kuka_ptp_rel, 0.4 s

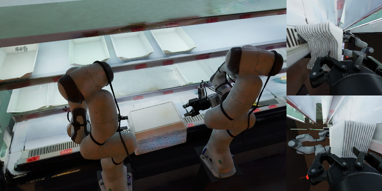R joints -14 -8 -14 -169 59 96 106, 243 -185 190, 1 97 -23, 1 -23 -97, 86. L joints -6 5 35 -164 -61 86 -100, 244 181 191, -1 -100 -9, -1 -9 100, 88. Camera -560 295 1135, 72 -19 -67, -26 -97 0

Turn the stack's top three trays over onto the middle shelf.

R: PTP_REL {A1 0.96, A2 -1.93, A3 1.47, A4 -1.72, A5 2.28, A6 1.13, A7 0.46}
R: GRIP(86.8)
L: PTP_REL {A1 -0.88, A2 -1.18, A3 -0.97, A4 -1.00, A5 -1.69, A6 0.94, A7 -0.51}
L: GRIP(87.6)
